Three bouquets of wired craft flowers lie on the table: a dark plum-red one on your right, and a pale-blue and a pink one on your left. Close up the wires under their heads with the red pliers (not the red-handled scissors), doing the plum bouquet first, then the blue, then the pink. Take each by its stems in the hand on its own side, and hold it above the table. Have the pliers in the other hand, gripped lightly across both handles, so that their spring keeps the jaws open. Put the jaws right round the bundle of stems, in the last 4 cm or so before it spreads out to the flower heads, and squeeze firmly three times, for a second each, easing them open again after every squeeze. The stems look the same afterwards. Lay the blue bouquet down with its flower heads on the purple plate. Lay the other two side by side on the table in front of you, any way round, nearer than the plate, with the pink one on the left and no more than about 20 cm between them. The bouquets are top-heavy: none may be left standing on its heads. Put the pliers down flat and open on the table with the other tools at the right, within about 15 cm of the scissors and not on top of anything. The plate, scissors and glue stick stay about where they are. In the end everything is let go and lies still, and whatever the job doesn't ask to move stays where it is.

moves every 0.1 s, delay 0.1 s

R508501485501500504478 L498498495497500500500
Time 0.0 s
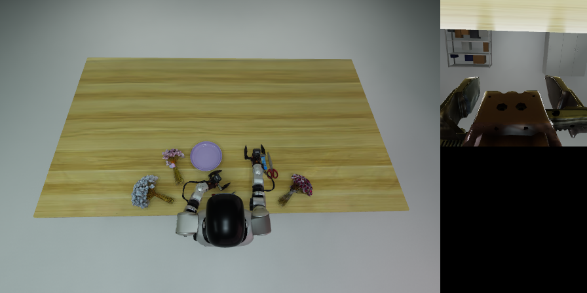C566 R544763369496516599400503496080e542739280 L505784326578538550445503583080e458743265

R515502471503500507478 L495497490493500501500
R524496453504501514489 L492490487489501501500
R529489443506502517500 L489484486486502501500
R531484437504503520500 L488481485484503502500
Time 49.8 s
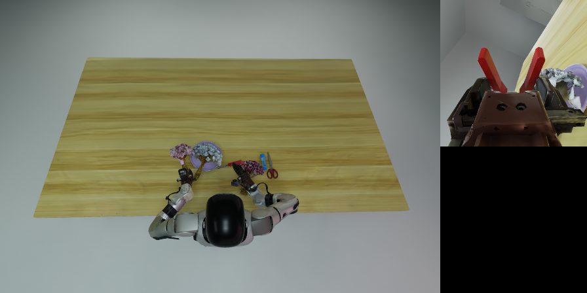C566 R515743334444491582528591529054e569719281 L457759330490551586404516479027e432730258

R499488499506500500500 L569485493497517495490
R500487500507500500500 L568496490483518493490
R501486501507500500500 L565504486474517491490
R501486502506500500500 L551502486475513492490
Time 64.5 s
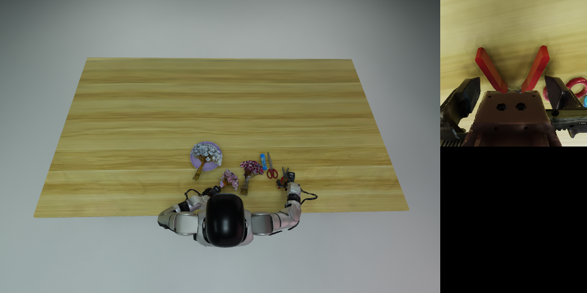C566 R592790320509590543402500520079e572723269 L492789304537583543425499567065e438734268

R508465503 L490466501
R510466503 L489465501
R508471503 L490468500
R504483502 L495480501
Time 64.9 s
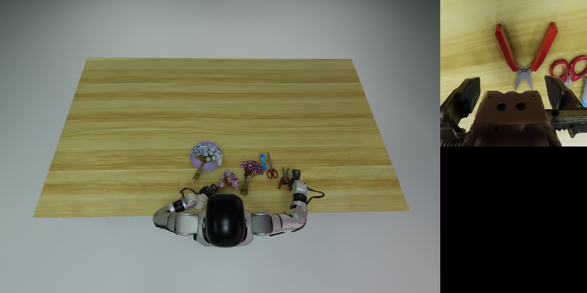C566 R597778320510590543402501521079e575718267 L487778304536583543425498566065e433730268

R501491503 L499490501
R499497503 L501497501
R500497503
R500497503
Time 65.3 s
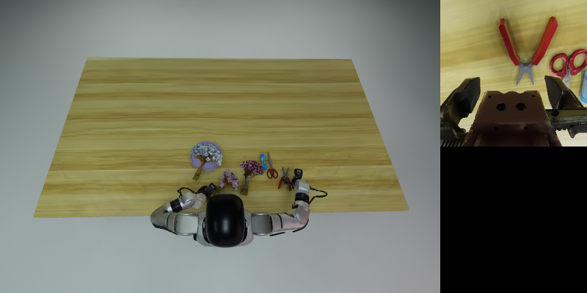C566 R597777320509590543402500520079e576716267 L487776304537583543425499567065e432728268

R500497503
R500498502
R500499501
hold
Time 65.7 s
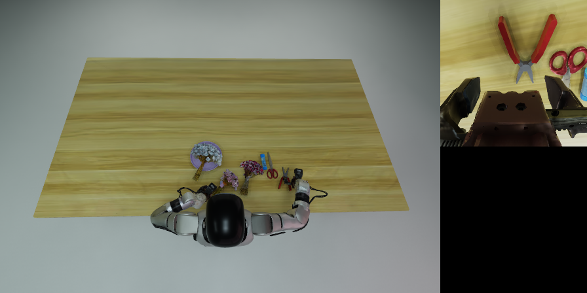C566 R597776321509590543402499521079e576716267 L487776304537583543425499566065e432728268

hold
hold
hold
hold
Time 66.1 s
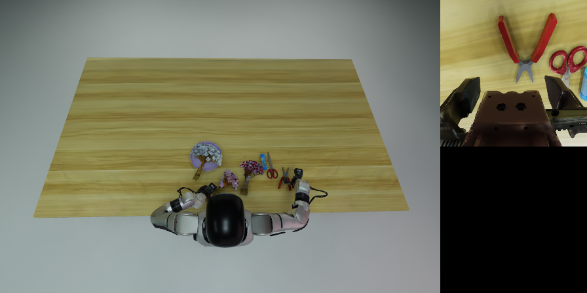C566 R597776321509590544402499521079e576716267 L487776304537583543425499566065e432728268

hold
hold
hold
hold
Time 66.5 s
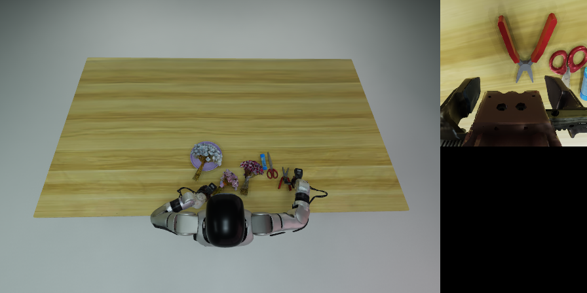C566 R597776321509590544402499521079e576716267 L487776304537583543425499566065e432728268

hold
hold
hold
hold
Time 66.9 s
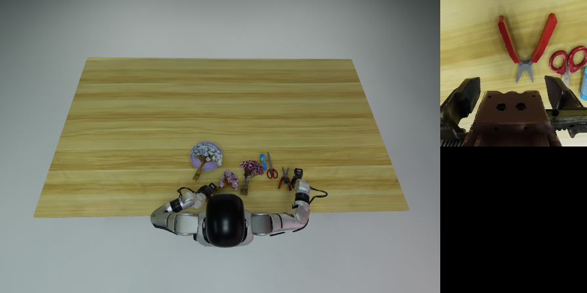C566 R597776321509590544402499521079e576716267 L487775304537583543425499566065e432728268

done
